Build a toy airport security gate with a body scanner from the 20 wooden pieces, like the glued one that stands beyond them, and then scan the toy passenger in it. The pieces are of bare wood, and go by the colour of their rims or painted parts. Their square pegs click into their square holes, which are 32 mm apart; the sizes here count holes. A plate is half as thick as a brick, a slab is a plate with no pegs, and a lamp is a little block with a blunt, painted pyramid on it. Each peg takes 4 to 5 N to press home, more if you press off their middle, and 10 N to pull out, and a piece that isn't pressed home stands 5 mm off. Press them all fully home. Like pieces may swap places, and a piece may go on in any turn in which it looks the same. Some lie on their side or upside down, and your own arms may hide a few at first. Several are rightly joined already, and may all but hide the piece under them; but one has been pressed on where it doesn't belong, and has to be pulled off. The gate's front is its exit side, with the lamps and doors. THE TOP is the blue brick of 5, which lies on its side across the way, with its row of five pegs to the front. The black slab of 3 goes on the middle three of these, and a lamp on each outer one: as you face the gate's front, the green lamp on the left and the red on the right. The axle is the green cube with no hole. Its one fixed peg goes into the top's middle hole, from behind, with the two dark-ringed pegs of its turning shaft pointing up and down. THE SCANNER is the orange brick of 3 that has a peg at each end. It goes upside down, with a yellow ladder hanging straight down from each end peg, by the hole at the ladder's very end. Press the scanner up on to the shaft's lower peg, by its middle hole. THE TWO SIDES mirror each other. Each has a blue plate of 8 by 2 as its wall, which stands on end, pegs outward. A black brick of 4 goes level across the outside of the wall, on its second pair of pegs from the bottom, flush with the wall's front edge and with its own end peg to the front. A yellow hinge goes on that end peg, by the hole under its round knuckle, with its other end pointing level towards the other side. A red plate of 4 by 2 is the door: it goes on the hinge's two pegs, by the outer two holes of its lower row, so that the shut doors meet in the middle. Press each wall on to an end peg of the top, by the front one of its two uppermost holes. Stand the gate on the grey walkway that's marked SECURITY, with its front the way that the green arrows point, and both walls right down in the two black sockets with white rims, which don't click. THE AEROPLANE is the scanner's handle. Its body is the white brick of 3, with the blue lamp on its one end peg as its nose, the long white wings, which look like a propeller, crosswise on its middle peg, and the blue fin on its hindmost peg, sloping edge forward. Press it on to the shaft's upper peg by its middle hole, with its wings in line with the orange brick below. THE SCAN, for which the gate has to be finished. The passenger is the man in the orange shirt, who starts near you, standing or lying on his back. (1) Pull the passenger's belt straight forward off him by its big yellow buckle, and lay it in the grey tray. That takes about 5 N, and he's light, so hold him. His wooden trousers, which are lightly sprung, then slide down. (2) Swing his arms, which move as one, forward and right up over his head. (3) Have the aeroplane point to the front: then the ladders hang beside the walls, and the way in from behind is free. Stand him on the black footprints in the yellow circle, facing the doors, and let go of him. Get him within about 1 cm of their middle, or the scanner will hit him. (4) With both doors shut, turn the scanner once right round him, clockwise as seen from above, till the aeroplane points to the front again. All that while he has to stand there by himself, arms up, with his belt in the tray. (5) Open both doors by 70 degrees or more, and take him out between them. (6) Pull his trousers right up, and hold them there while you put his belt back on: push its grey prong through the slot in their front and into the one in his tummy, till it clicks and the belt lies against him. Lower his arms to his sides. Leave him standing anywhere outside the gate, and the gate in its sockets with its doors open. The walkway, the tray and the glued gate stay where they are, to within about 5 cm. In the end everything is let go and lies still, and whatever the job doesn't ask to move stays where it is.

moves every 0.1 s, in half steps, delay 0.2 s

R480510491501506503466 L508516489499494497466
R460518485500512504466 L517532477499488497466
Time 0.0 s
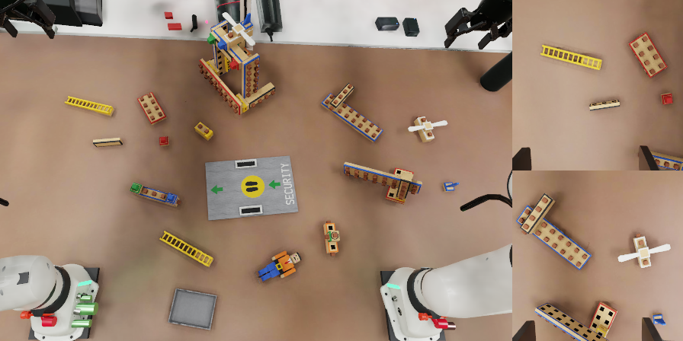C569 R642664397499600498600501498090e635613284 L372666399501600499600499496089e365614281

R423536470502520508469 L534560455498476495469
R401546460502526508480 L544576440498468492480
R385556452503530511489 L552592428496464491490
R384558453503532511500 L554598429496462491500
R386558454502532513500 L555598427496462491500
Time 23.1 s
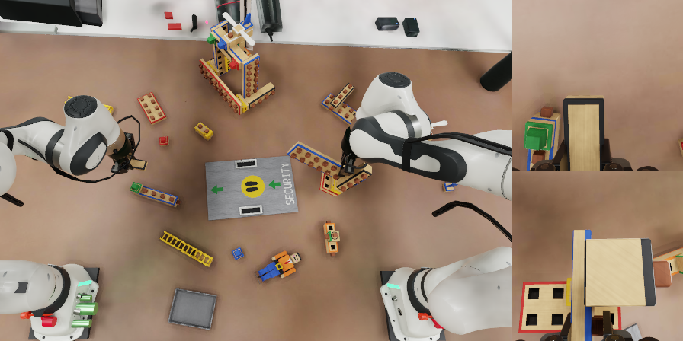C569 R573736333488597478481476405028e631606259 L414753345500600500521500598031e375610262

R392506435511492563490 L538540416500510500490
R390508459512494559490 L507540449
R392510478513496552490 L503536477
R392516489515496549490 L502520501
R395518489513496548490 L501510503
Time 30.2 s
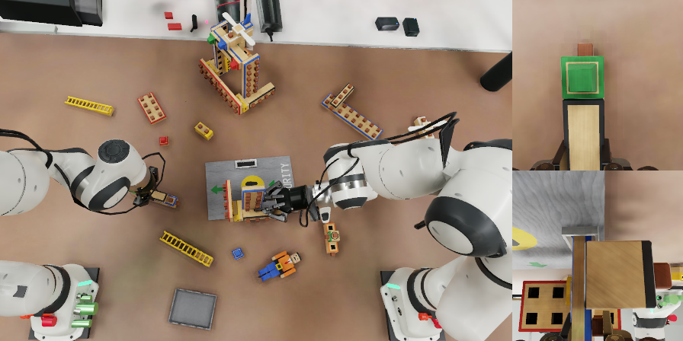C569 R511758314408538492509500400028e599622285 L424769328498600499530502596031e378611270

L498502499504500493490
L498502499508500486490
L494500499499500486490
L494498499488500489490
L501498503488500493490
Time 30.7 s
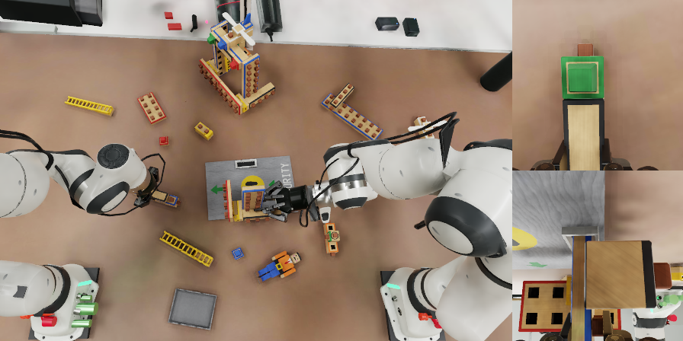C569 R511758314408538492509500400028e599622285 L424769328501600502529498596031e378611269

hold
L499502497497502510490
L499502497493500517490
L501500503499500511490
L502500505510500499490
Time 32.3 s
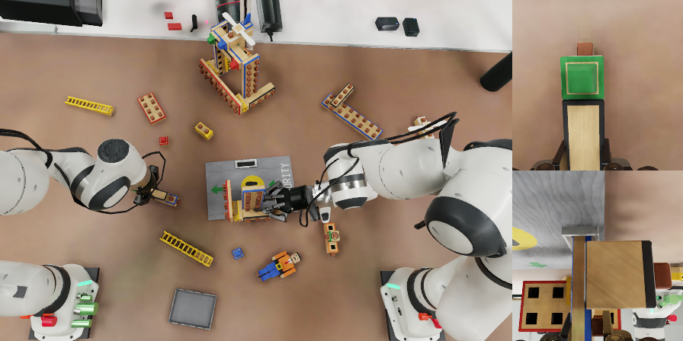C569 R511758314408538492509500400028e599622285 L425769329500600499530501595031e378611270

hold
L502500501502500505490
L500500500503500511490
L503500499502500508490
hold
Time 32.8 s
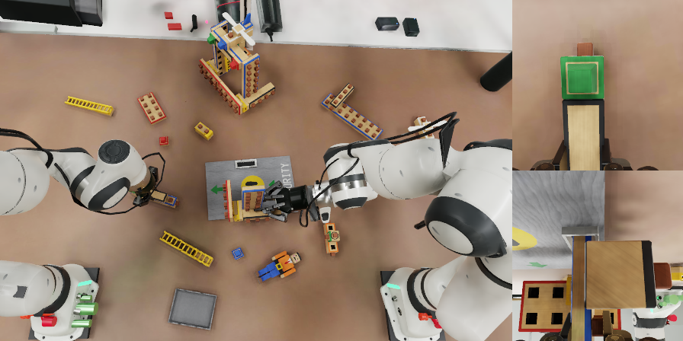C569 R511758314408538492509500400028e599622285 L424769328496600500530501595031e378611270

L501502498502500492490
L500500500506500485490
L496500498499500486490
L495498497487500491490
L501498498488500496490
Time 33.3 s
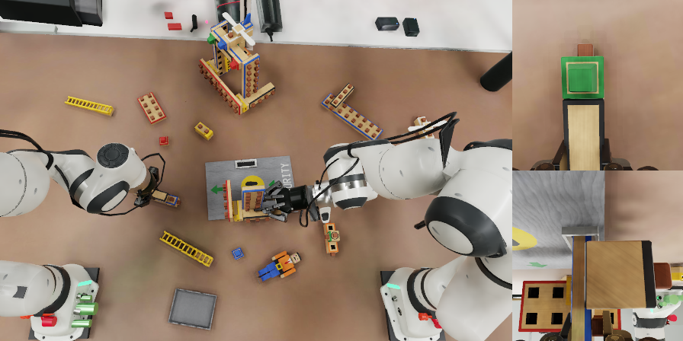C569 R511758314408538492509500400028e599622285 L424769328503600502529497596031e378611270

hold
L502502496496502507490
L501500498492502514490
L503498504500500509490
L502498505509498500490
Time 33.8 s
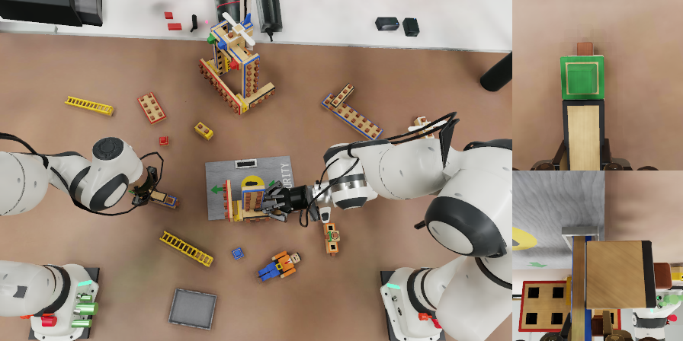C569 R511758314408538492509500400028e599622285 L424769328501600495530504595031e378611270

L496502498509500496490
L501498503505500498490
L505496507
L503498504
hold
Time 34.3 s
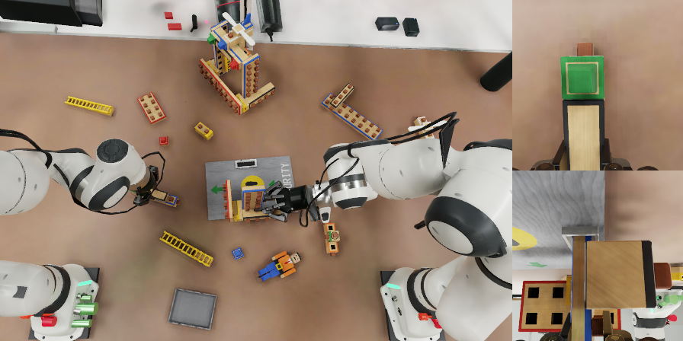C569 R511758314408538492509500400028e599622285 L425769329501600499530501596031e378611270

hold
hold
R500500500499500502520 L500500500500500500520
R500500500499500502520 L500500500500500500520
R500500500499500502520 L500500500500500500520
R499496502501500503513 L500500500500500500513
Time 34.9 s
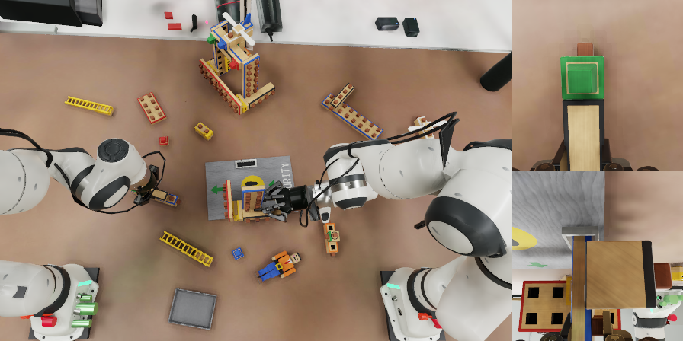C569 R511758314408538491509500400035e599622285 L425769329501600499529501596038e378612270

R499494502
hold
hold
hold
hold
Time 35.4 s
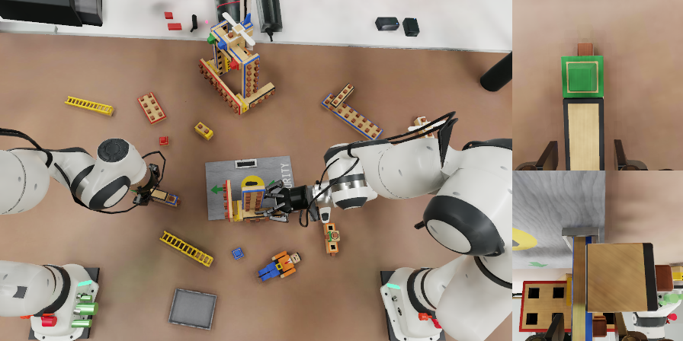C569 R511758314407537492509500400048e600622285 L425769329501600499529501596051e378611269

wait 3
R521492502 L498480499
R541484504 L500458500
R575476509509496496508 L505434516500508500500
R591474508519490494508 L512426529500516500500
R614478512542480486505 L505444566498538499500
R629484513558470481500 L495464588498560499500
R636488521562466477500 L495486615498570499500
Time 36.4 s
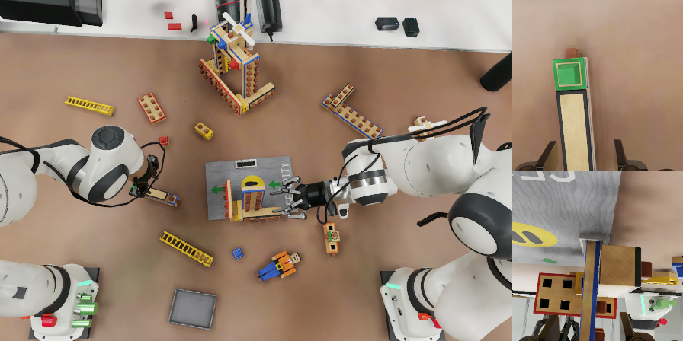C569 R530753316410543492517517403056e611615280 L426754336500600500544500590051e377610263

R634488525562462477500 L503494624498576499500
R625496551563456475500 L508504627499576502500
R613496572563450475500 L506514624499574502500
R609500584556448476500 L506526603500562500500
R612504579551450477500 L504528589498552499500
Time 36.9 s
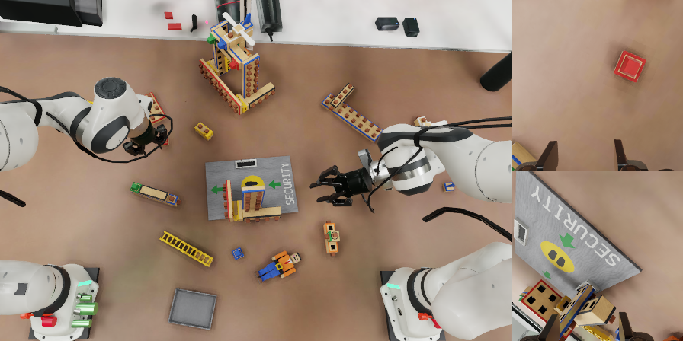C569 R564750329425566493557559443055e628608270 L426754368499600500592501540051e375615282

R621504570545450479500 L503522558500536500500
R623504567541452479500 L506514540500522500500
R627506555536452479500 L504506514500510500500
R628508549534452480500 L504500505
R634508538531452480500
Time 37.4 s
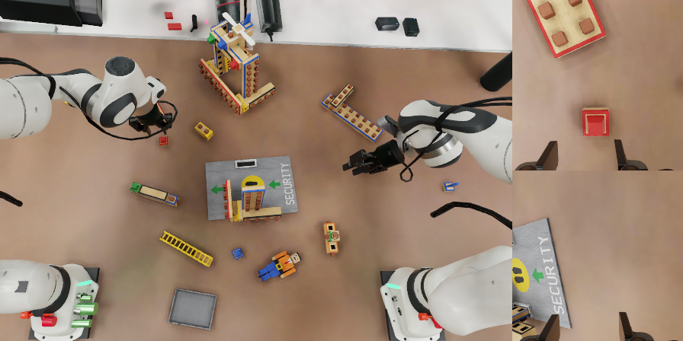C569 R595751347443582494582558504055e633608271 L426759382500600500599500512051e374623298

R635508532528452481500
R636508521527452480500
R638510513525452479500
R638512502522450480500
R639512495522446480500
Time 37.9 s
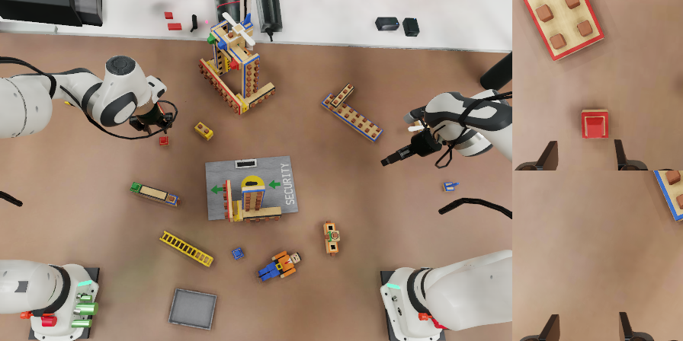C569 R631753354460592496576535554055e637608272 L426759382500600500599501512051e374623298

R637514486520444479500
R635514477519442478500
R631516464515438476500
R629516458516436475500
R610518452511440476500
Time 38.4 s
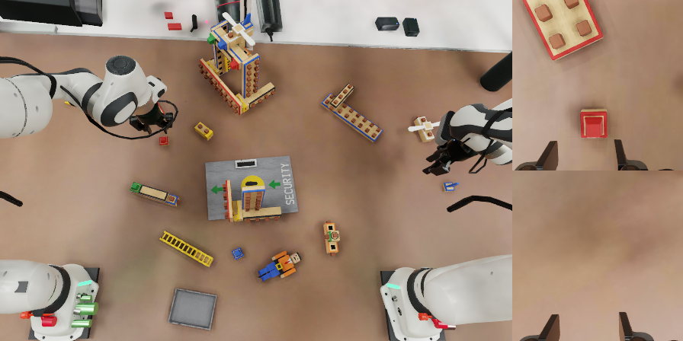C569 R667756349481598497539511592055e641608270 L426759382500600499599500512051e374623298

R592520452510444478500
R561514467505458482500
R542510477504472488500
R518502492501486494500
R509498500
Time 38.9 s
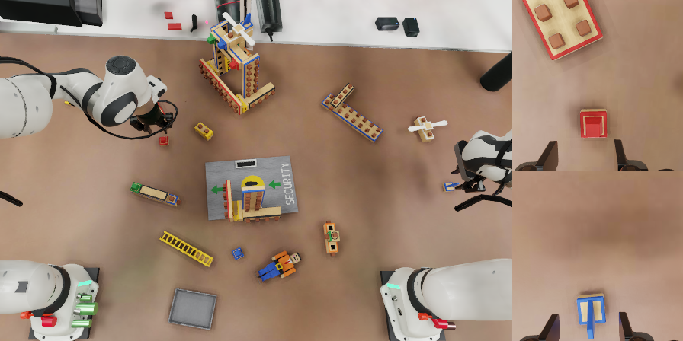C569 R687761338499600499496501600055e645608267 L427759382500600499599500512051e374623298

hold
hold
hold
hold
hold
hold
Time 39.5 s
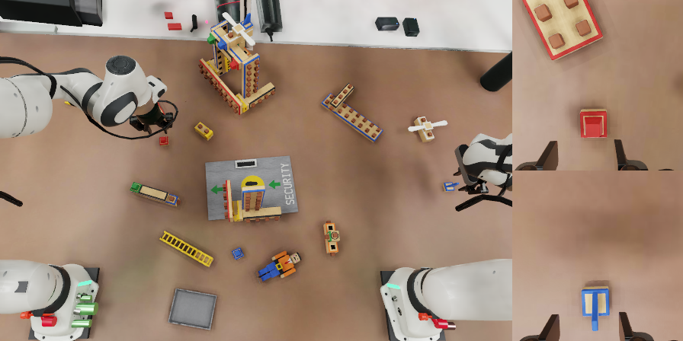C569 R688761338500600499494501600055e645608266 L427759382500600499599500512051e374623299

hold
L501516498
L504534497
R503524504 L507552499501496498500
R506546506502498501500 L505558503
R508566507 L501552503
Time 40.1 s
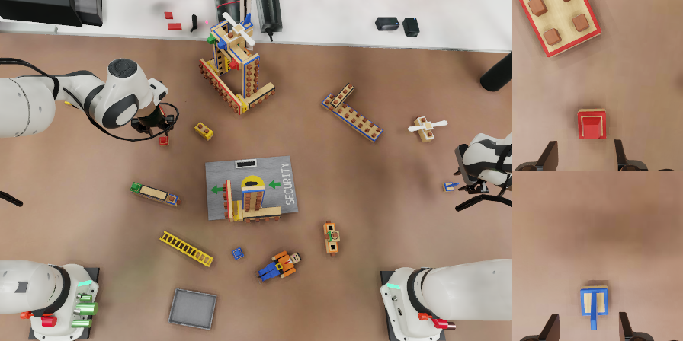C569 R688761338500600499494501600055e645609270 L428765381500600499599500513051e374625301

R505566507 L498548504
R502552505 L500538504
R504544502 L500532504
R502522501 L501516503
R502508501 L499504502
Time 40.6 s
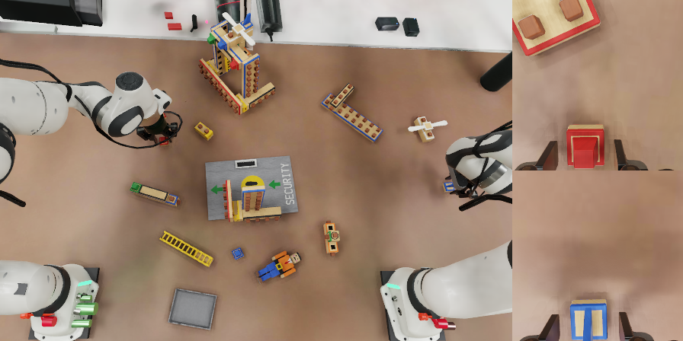C569 R689776338500600500493500600055e642614285 L428776381501600499599499514051e375630307

R499498502500498500460 L499498502502500501460
R498500499500498500460 L499500502502500501460
R499502497500500500460 L497500501502500501460
R501500498500500500460 L497500501502500501462
R500500500500500500468 L497500501500500500469
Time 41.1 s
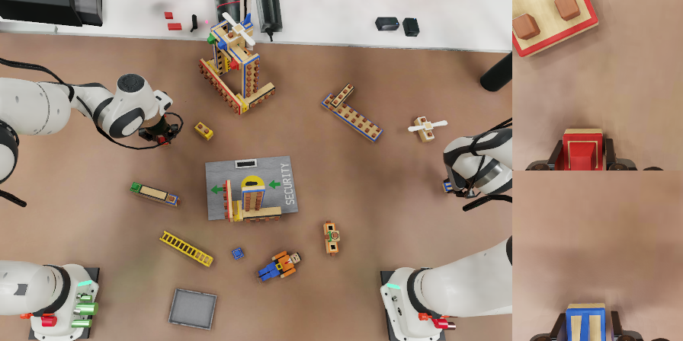C569 R689777339500600500493500600031e642615288 L428777381501600499599500513031e376631308

R500500500500500500469 L500500500500500500469
R500500500500500500469 L500500500500500500469
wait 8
R500480500 L500480500
R499462502 L501460498500498500490
R489442528500524500490 L508438459499478502490
